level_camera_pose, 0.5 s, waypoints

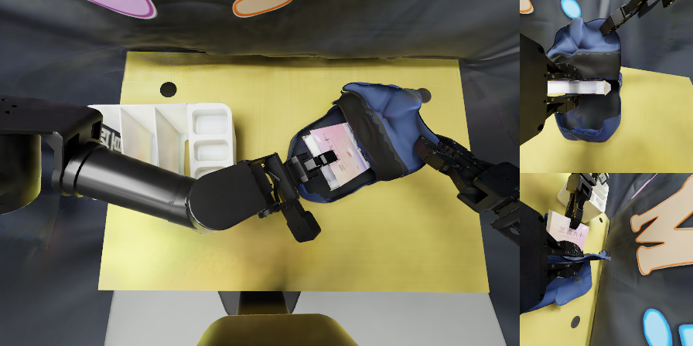R 348 428 132, -42 49 76, 90 15 40, 10. L 176 536 116, 72 60 35, -54 80 -26, 28. Camera 700, 2 99 15, 100 -2 0
R587607283458549576590515540010 L544634279572560535446580474028

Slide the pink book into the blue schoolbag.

R587607283458549576590515540004 L548641281577551538454586478021
